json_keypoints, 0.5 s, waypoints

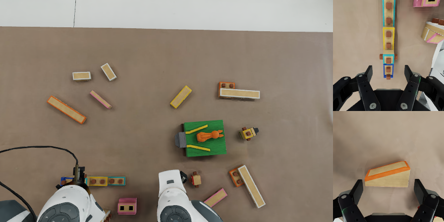R 286 -37 21, 2 0 -100, 82 -58 2, 84. L 311 269 122, 0 25 -97, -100 2 0, 70. Camera 452 1 864, 15 -2 -99, 0 -100 2
{"right": {"points": [284.1, -36.1, 141.1, 244.0, -6.5, 20.2, 328.6, -66.6, 22.1]}, "left": {"points": [310.4, 239.2, 238.4, 265.8, 269.7, 122.2, 355.6, 268.3, 122.1]}}

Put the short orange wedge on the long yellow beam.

{"right": {"points": [288.2, -30.5, 131.7, 247.0, 0.8, 11.7, 330.1, -60.8, 11.7]}, "left": {"points": [310.4, 239.2, 238.5, 265.7, 269.8, 122.3, 355.7, 268.2, 122.1]}}
